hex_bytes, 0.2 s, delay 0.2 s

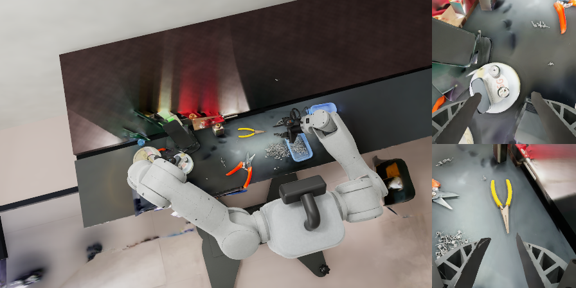R 276 1341 420, -64 77 9, 9 -4 100, 38. L -180 1310 239, 37 89 28, 61 0 -79, 70. Camera 1413, 0 97 25, 100 0 0

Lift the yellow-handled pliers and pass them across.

82981183F8377DE7D988F800800800800800800259
